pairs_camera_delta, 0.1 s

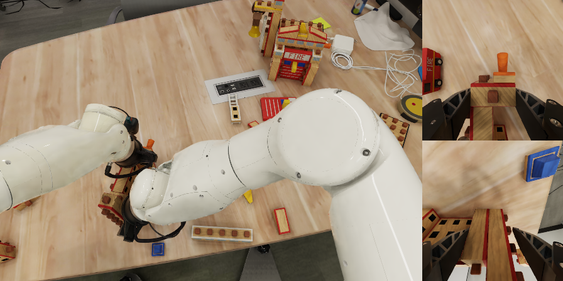R -217 188 681, -49 36 80, -20 84 -50, 75. L -206 58 747, 6 27 96, 97 20 -12, 63. Camera 744, 0 -51 -86

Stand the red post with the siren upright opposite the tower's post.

R: position x=+0 y=+0 z=+0 rotation rx=+0.1 ry=+0.0 rz=+0.0 grip=-41 | L: position x=+0 y=+0 z=+0 rotation rx=+0.2 ry=-0.1 rz=+0.0 grip=-41
